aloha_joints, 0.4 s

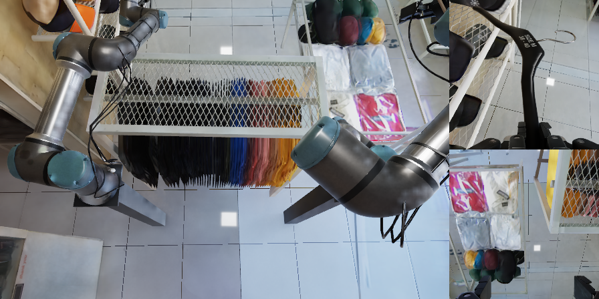R joints 44 -126 111 -95 -71 -41, 373 -551 692, 47 -1 -88, 2 100 0, 87. L joints 77 -6 32 -150 -78 -203, 1025 439 167, 59 8 -81, 23 -97 7, 18. Camera -259 17 1338, 35 -1 -94, -2 -100 0
[1.344, -0.110, 0.552, -2.614, -1.357, -3.551, 0.20, 0.766, -2.199, 1.931, -1.657, -1.236, -0.721, 1.00]

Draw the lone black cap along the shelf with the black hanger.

[1.350, -0.077, 0.493, -2.589, -1.352, -3.561, 0.00, 0.766, -2.199, 1.931, -1.657, -1.236, -0.721, 1.00]
